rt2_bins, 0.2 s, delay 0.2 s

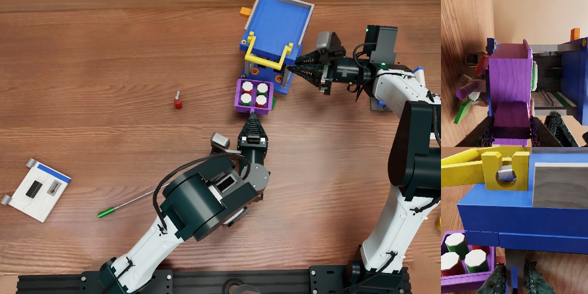R 472 -138 146, 27 94 -22, 96 -28 -1, 12. L 369 -41 79, 100 -9 -1, 1 1 100, 22. Camera 18 46 899, 33 -1 -95, -3 -100 0

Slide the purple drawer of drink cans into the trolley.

0 135 125 128 127 128 130 254 130 124 128 129 128 122 225
